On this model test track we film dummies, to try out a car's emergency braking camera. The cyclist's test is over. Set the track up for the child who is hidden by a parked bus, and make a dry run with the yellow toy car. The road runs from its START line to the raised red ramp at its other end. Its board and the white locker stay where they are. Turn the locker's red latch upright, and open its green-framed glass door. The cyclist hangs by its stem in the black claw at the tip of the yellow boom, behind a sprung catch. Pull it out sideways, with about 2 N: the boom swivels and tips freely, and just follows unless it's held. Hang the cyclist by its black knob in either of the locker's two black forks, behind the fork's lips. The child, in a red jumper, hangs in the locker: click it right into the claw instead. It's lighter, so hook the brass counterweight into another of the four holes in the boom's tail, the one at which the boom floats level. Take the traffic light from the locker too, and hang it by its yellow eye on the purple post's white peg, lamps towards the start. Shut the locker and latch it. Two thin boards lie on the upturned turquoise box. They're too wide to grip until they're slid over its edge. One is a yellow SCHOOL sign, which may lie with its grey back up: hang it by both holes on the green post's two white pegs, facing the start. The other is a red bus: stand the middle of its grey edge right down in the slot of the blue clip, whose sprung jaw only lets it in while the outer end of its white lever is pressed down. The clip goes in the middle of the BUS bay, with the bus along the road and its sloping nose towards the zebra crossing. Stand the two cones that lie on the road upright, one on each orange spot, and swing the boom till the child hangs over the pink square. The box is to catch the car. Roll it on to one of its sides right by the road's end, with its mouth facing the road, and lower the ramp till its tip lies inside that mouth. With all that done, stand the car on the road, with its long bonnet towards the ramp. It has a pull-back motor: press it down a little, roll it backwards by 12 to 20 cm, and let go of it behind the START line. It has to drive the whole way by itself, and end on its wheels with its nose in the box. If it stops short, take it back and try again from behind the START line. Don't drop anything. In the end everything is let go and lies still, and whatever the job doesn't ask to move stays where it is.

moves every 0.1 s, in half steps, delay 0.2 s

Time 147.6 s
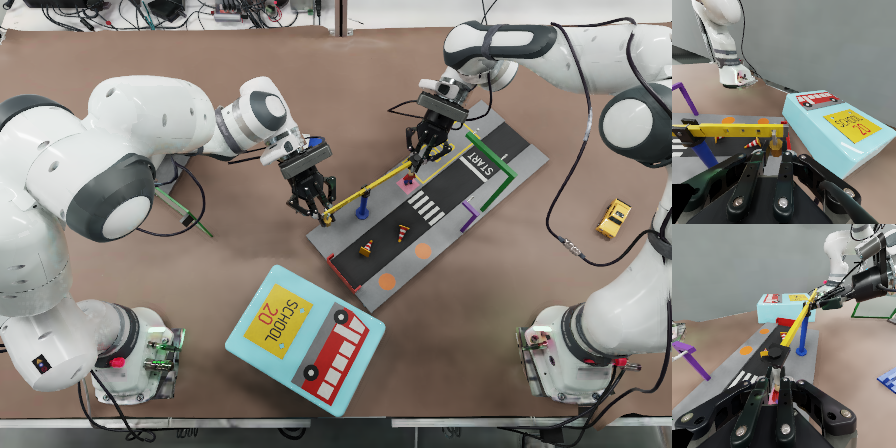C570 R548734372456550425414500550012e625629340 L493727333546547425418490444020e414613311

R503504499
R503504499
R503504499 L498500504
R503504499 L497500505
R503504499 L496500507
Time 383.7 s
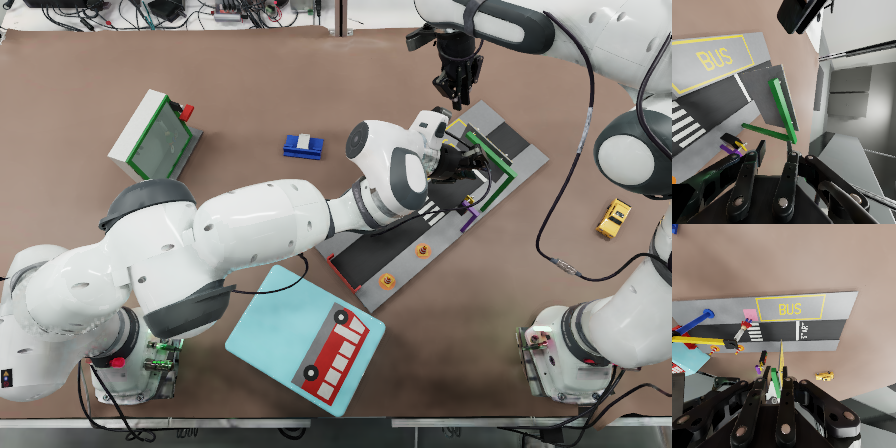C570 R572696394528586457580504560019e611615324 L581703355581558513557418509034e442630286

hold
R504500500
R504500500
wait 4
R501500498502500501512 L477496492498506499500
R501500498502500501511 L453492481499514497500
R501500498502500501511 L427484472499522497500
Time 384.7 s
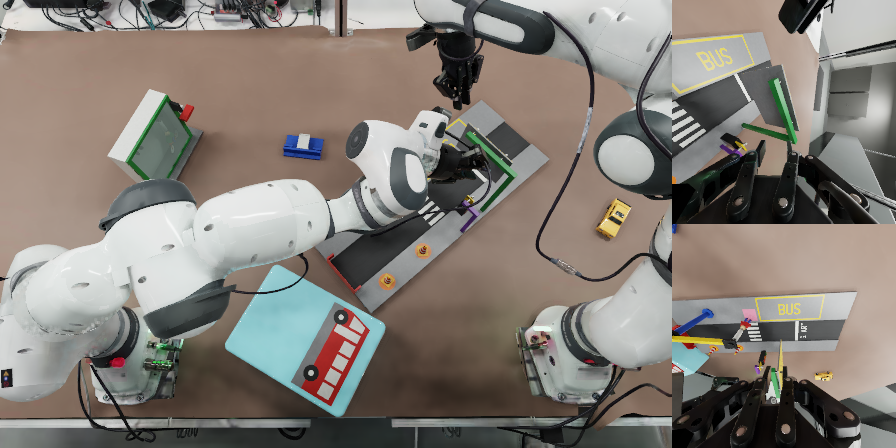C570 R573696394529586457580504560019e611615324 L581704355581558513557418509034e441629286

L405472462497528496500
L411464463497524496500
L407460458496524495500
L404462450497526496500
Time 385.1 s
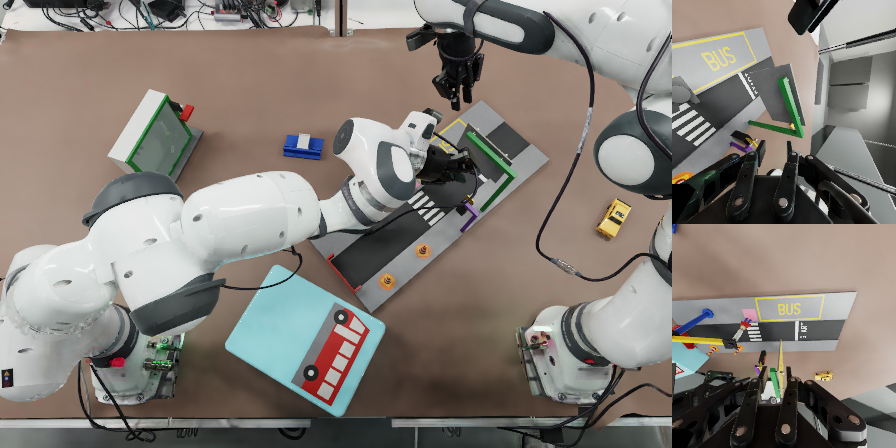C570 R573696394528586457580504560030e611614324 L573704353582557505557418503034e437624287

R488504475502498501500 L398466445497528496500
R475508454502496501500 L395468443496530495500
R462512432503494504500 L394466444497530494500
R455512416504496502500 L394466447498530495500
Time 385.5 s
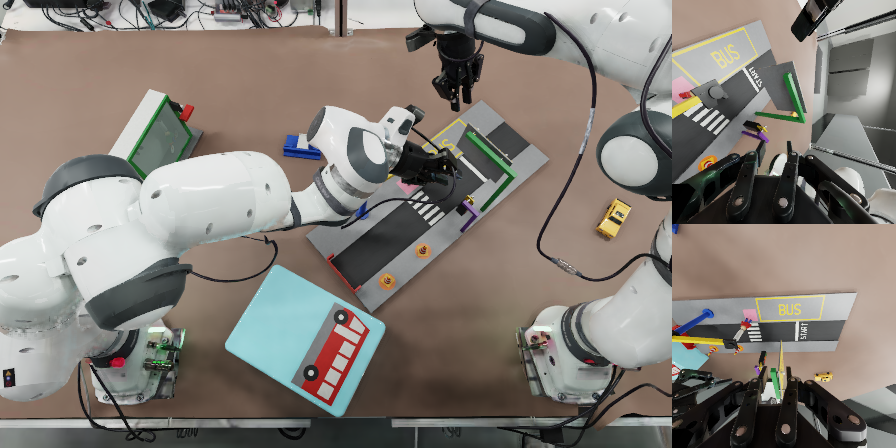C570 R570697392529586458578504562030e611612321 L560701348583556494555417497034e427613288

R462510427 L413470455500524496500
R461508424504500502500 L411470454499524497500
R459510425504502505500 L407472449501528498500
R455512423504502505500 L397472446501532498500
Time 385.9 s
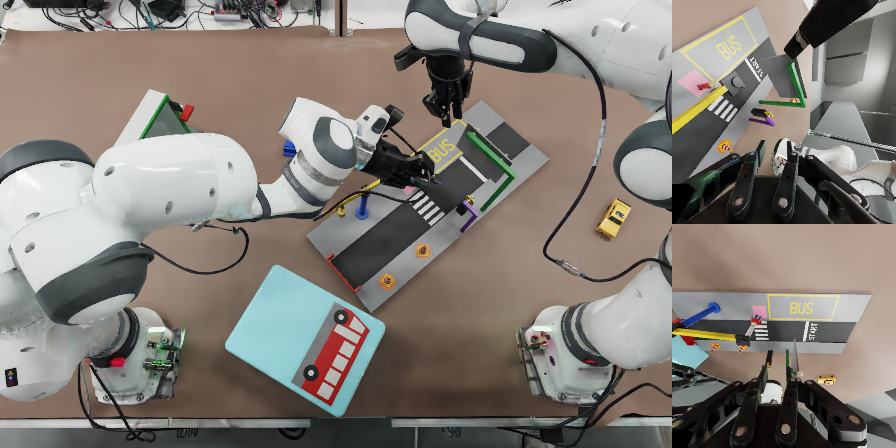C570 R565698383530587462575503566030e612607316 L550699345584553486553415493034e419606288

R453512420504502505500 L388470446502534496500
R461506433503504504500 L404470455502528496500
R458506431502504505500 L402472454502528496500
R455508428502504505500 L401472448504530497500
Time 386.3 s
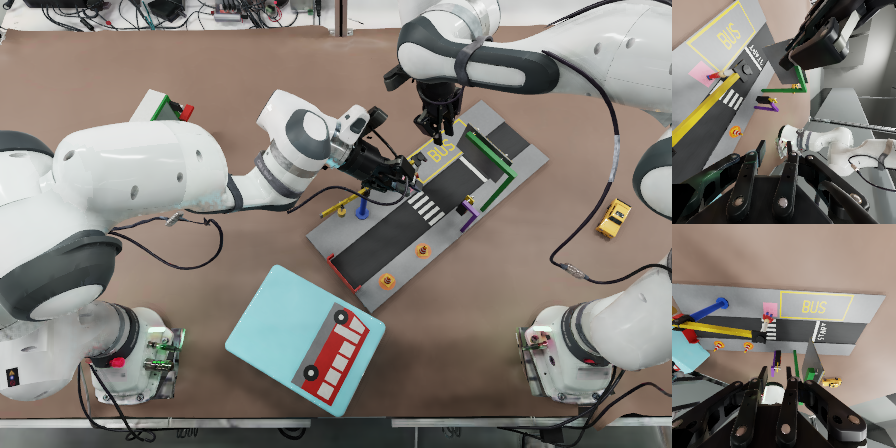C570 R559701371531589465572502569030e612603309 L536696339582551474550414487034e411601289

R462506445502506505500 L420478454503524499500
R460506440502504505500 L413480455503526499500
R456506435502504505500 L407482454504528497500
R461502447502506505500 L420484459504524497500
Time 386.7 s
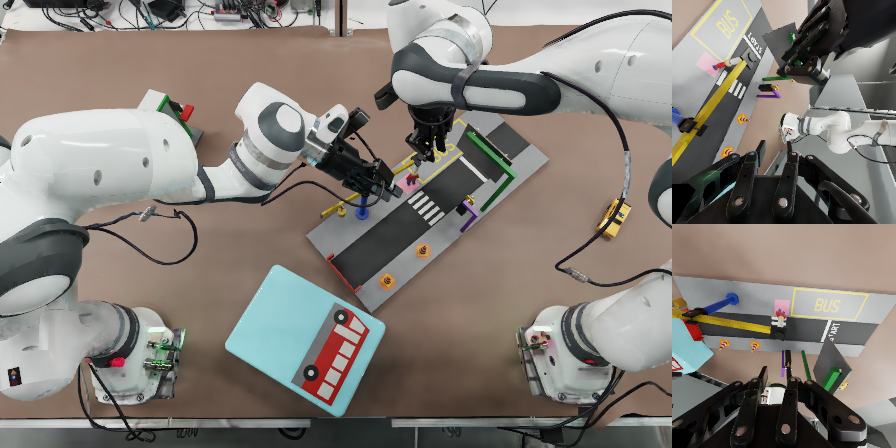C570 R555703363531589467571502571030e612600305 L528695336580551467548414483034e405598289

R456502439502504505500 L411486458502526496500
R450504432501504507500 L404490455502528496500
R454502438501504507500 L412490457503526499500
R450504432502504505500 L408496459503526499500
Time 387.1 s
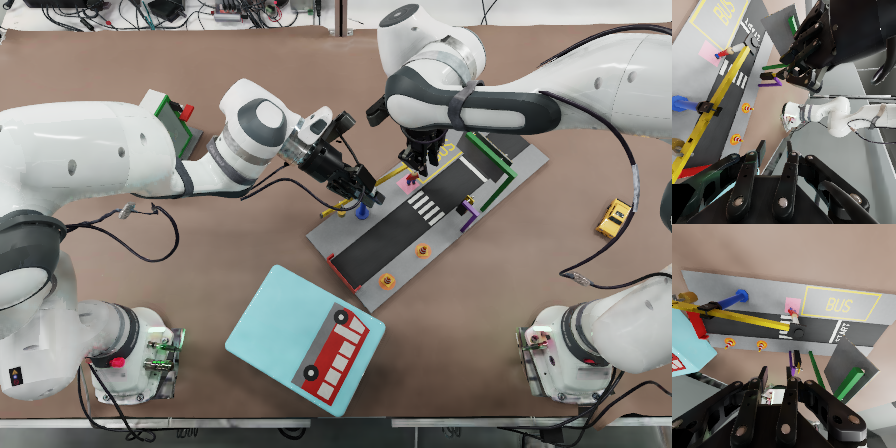C570 R550704355530590469569502572030e612599301 L517695331576549458544413478034e400596289

R447504426502504505500 L406498456504528497500
R456500442502506505500 L424496463504522497500
R454502438502504505500 L418504462502524496500
R453502436501504507500 L413510459501526498500
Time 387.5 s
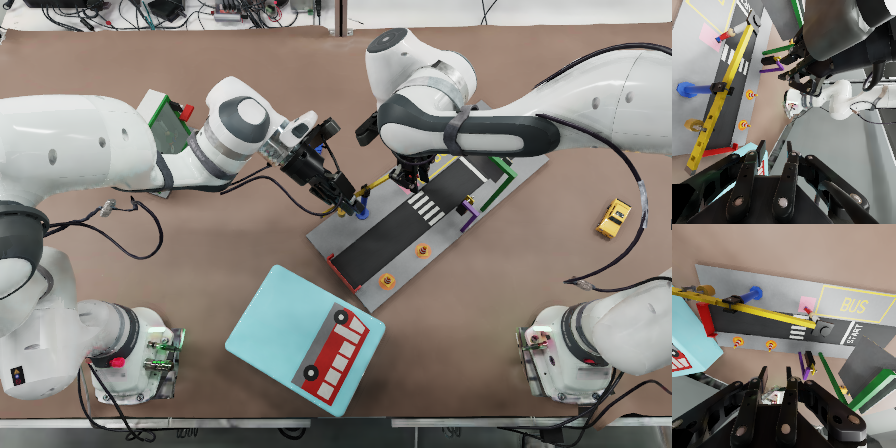C570 R544706345530591472567501574030e611597297 L507696327572548450541412474034e396595289

R456500442501504507500 L418510462503524499500
R452500433501504507500 L415514463503524499500
R450500425501504507500 L412514461504526497500
R453498431501504507500 L422510464502524496500
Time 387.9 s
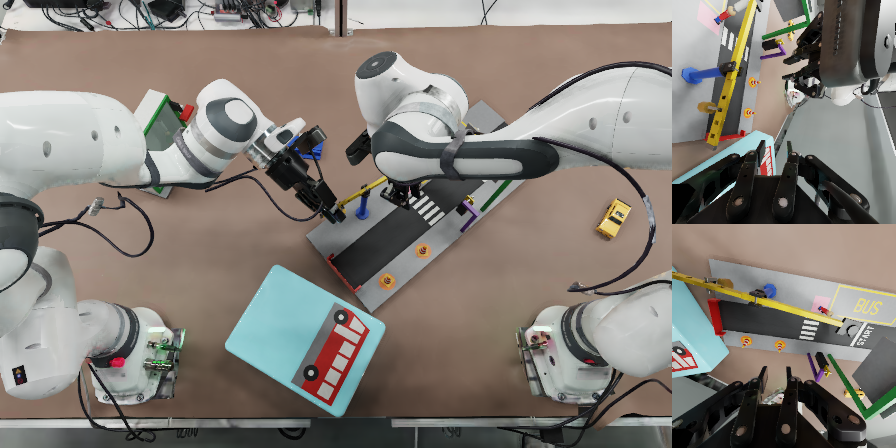C570 R540708337529592474565501576030e611596294 L497700324567547443537412472034e394594290

R452500429502504505500 L415516463501524498500
R452500426502504505500 L409522462501526498500
R460496444501506507500 L426518469503522499500
R457498436501504507500 L426522469503522499500
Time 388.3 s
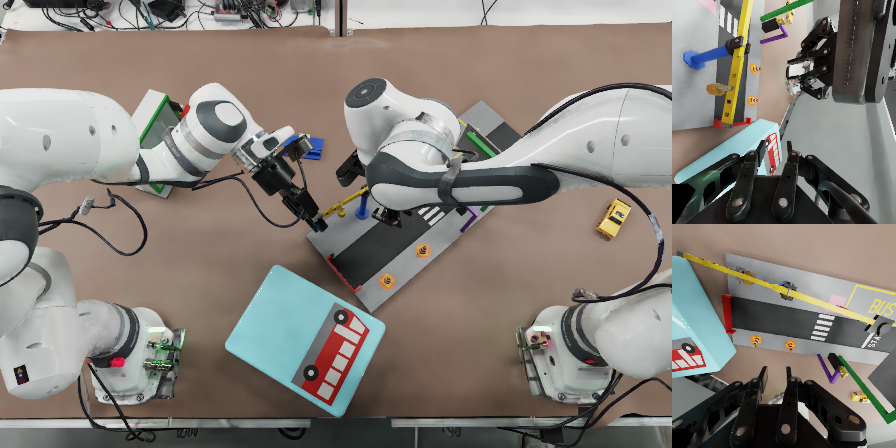C570 R534710326529593477563500578030e611595291 L487703319562545436533411469034e393594291

R454498429501504507500 L424526468503524499500
R457496436499506506500 L431522472503522499500
R454498425499504506500 L426528473500524500500
R453498420501504507500 L418534471500526500500
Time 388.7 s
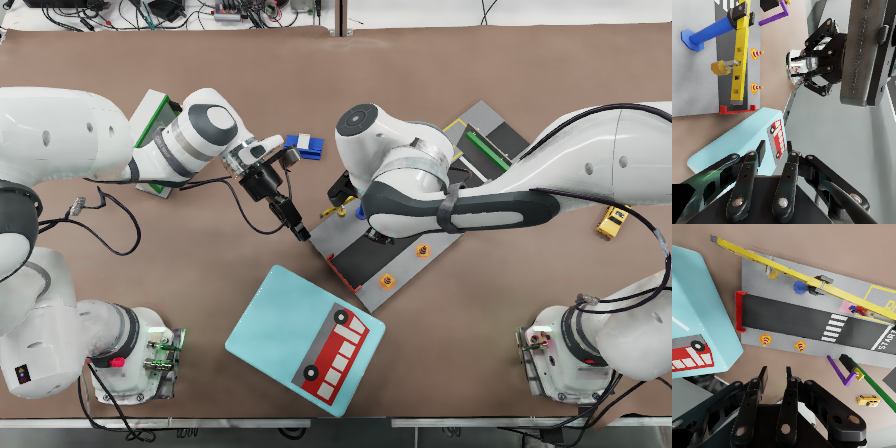C570 R530712316528594479560500580030e610595288 L478707315557544430529410466034e393594292

R459496437499506506500 L433532477502522501500
R459496430499504506500 L428536477502522501500
R456496426499504506500 L423538474502524501500
R461494438499506506500 L433532477499522502500
